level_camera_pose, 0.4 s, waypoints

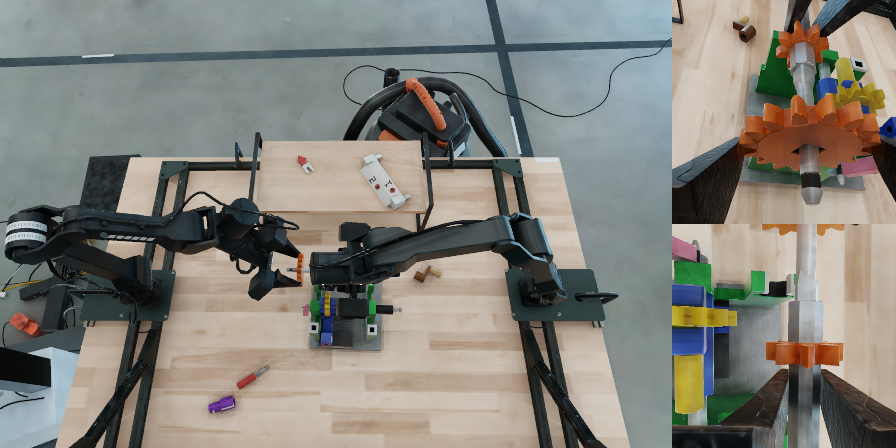R 1 879 304, -26 92 28, 4 -28 96, 16. L -104 883 311, 79 57 -21, -4 -30 -95, 69. Camera 1042, -2 90 43, 100 2 0
R500720326474592528504472596016 L474721328579557479496470405069

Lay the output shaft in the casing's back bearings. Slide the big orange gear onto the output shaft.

R500720326474592528504472596000 L478721328580556479496470405058
